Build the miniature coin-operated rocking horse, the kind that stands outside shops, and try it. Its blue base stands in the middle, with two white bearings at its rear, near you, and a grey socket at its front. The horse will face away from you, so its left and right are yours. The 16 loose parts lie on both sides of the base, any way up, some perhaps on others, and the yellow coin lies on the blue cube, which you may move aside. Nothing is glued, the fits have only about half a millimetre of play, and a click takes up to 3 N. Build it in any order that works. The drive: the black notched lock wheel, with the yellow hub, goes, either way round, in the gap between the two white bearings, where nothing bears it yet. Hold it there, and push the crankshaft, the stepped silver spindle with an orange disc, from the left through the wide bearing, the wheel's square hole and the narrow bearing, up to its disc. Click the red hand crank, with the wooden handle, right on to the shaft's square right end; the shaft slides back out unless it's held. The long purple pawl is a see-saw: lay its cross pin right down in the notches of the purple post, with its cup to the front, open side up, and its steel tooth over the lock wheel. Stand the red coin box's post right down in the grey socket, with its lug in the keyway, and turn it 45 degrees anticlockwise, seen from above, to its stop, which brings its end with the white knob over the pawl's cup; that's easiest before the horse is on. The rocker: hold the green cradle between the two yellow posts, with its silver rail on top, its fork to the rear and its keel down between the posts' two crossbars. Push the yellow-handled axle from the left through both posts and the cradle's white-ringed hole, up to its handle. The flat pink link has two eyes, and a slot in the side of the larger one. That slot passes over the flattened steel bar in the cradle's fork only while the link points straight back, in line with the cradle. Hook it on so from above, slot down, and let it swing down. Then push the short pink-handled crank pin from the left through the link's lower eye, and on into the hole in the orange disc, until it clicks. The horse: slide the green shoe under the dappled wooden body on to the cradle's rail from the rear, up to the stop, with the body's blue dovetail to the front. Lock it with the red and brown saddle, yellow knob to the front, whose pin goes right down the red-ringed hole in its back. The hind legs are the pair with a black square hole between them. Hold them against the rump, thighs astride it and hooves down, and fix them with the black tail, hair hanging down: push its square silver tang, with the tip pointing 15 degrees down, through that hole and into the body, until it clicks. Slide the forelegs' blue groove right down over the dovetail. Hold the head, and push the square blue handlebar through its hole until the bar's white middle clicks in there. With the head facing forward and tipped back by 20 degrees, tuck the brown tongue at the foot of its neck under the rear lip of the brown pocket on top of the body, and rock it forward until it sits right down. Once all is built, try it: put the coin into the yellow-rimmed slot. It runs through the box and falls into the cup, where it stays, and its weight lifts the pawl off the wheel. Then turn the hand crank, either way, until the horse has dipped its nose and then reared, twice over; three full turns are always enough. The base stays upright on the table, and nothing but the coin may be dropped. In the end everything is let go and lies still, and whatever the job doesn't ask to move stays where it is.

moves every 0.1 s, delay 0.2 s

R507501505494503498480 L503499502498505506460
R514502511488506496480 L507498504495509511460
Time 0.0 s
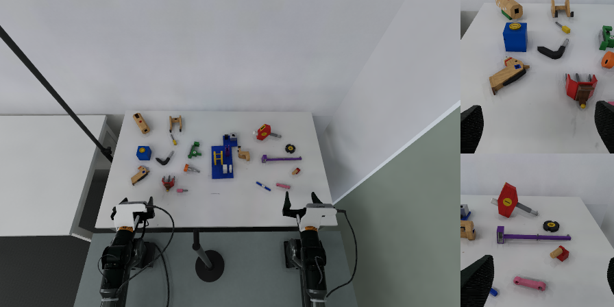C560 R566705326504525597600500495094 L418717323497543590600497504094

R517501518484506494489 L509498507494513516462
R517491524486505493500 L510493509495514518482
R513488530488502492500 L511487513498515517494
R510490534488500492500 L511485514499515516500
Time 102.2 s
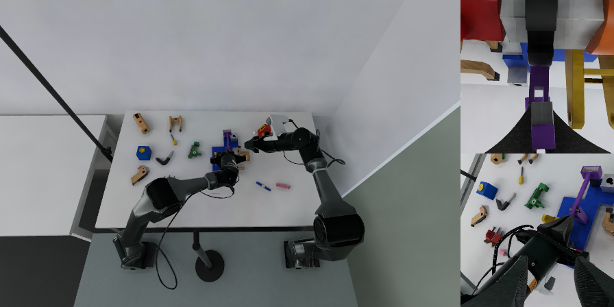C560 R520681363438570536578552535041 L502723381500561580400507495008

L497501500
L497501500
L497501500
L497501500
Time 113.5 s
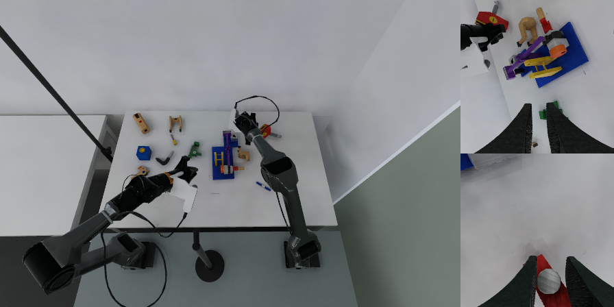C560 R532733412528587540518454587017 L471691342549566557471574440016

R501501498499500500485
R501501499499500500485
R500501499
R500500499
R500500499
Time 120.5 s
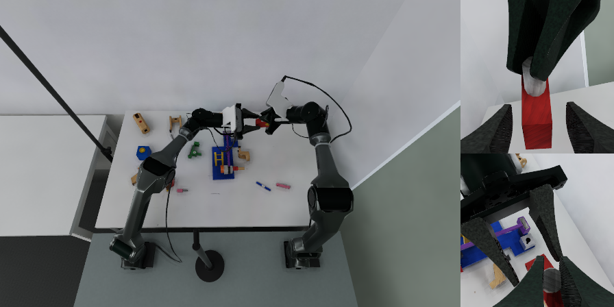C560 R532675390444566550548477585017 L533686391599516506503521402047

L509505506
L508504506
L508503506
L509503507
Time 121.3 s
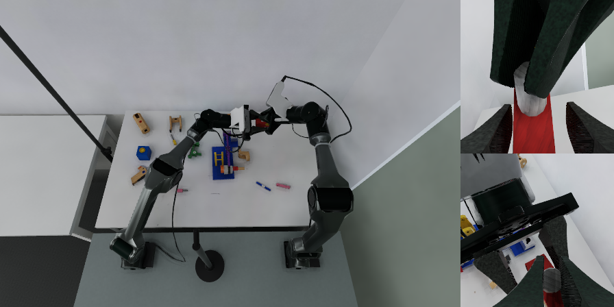C560 R532675390444566550548477585017 L539688391598517506502520402047

L500501507
L500501507
L500501507
L500501505
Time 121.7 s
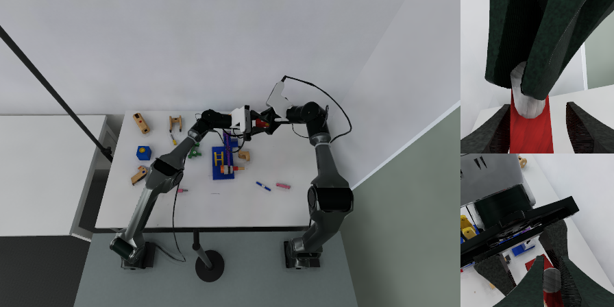C560 R532675390444566550548477585017 L539688391598517506502520402047

L499500503
L499500502
hold
hold
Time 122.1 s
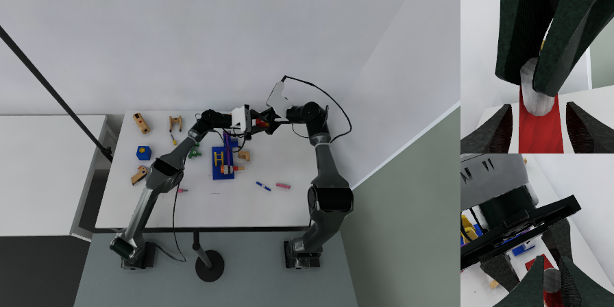C560 R532675390444566550548477585017 L539688392598517508504520402047

L500500500500500500460
L500500500500500500460
L500500500500500500467
L500500500500500500479
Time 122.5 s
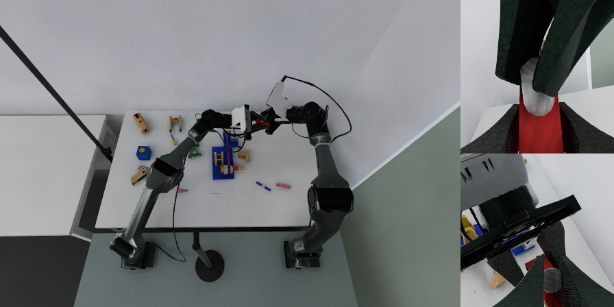C560 R532675390444566550548477585017 L539688392598517508504520402022

L500500500500500500479
L500500500500500500479
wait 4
R500500501500500500520
R500500501500500500520
R500500500500500500516
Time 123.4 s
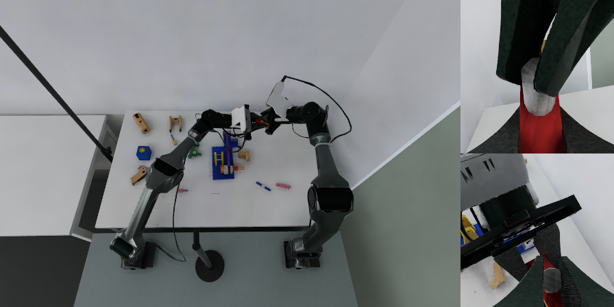C560 R532675390444566550548477585019 L539688392598517508504520402022

R500499500
R500500501 L500498500
R500500501 L500498500
L500498500
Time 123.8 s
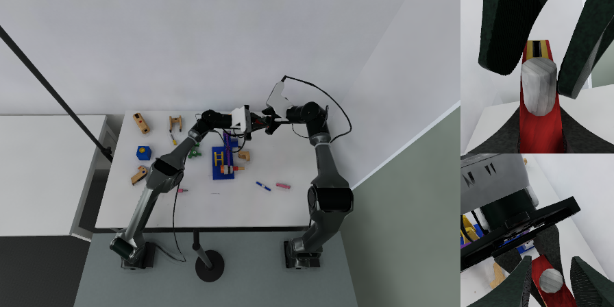C560 R532675390444566550548477585035 L539689392598517508504520402022

L500498500
L500498500
L500498500
hold
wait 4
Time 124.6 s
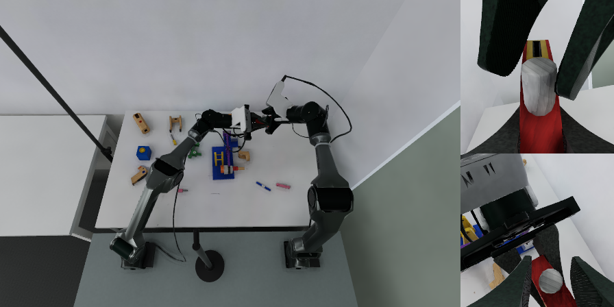C560 R532675390444566550548477585035 L539689392598517508504520402022

R505495496
R509490491
R513486488
R516483485
R515484486
R512486487
R508492491
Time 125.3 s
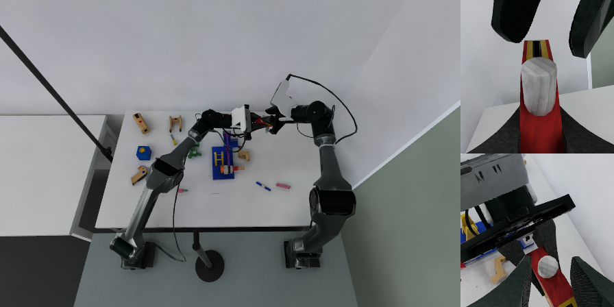C560 R536670387444566550548476584035 L539689392598517508504520402022

R505496494
R503498496
R502499497
R502499497
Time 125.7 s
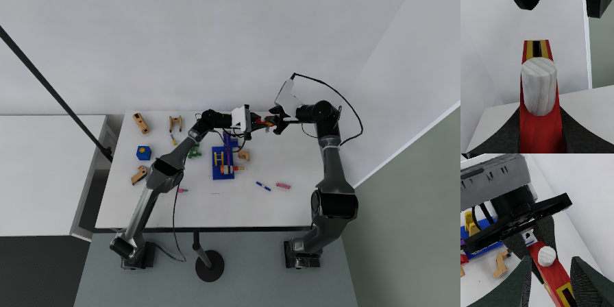C560 R537668385444566550548476585035 L539689392598517508504520402022

R502499498
hold
hold
hold
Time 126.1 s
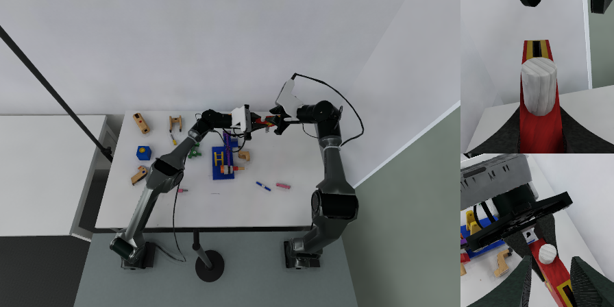C560 R538668385444566550548477585035 L539689392598517508504520402022

hold
R495492491498502503508 L487498500500499503490
R489484482497504506508 L475496500500499507490
R483479473496505507500 L463494497501498510490
R479479469496505507500 L455489495502498511490
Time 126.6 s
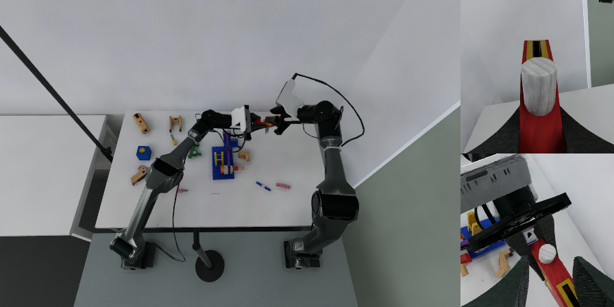C560 R538665383444565551551479583042 L538690392598520508504519402022

R480486473496504505500 L460489494502498509490
R480490474497502504500 L462490490503499509490
R479492473498500503500 L462493487504499510490
R480495476 L465495488503500510490
